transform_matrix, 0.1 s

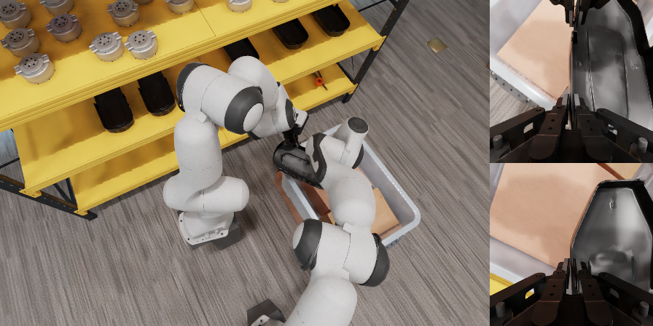R 520 252 25, -4 3 -100, -83 -55 2, 7. L 436 376 49, 25 -39 -89, -80 -60 4, 5. Camera 4 -4 1167, 16 33 -93, 90 -44 0
right matrix: 0.550 -0.834 -0.043 0.520 -0.834 -0.551 0.034 0.252 -0.052 0.018 -0.998 0.025; gripper: 0.007
left matrix: 0.546 -0.800 0.247 0.436 -0.698 -0.598 -0.393 0.376 0.463 0.042 -0.885 0.049; gripper: 0.005

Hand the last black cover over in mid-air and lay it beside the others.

right matrix: 0.550 -0.834 -0.042 0.520 -0.833 -0.552 0.035 0.252 -0.052 0.016 -0.999 0.025; gripper: 0.033
left matrix: 0.546 -0.801 0.246 0.435 -0.698 -0.597 -0.394 0.375 0.463 0.043 -0.885 0.049; gripper: 0.000
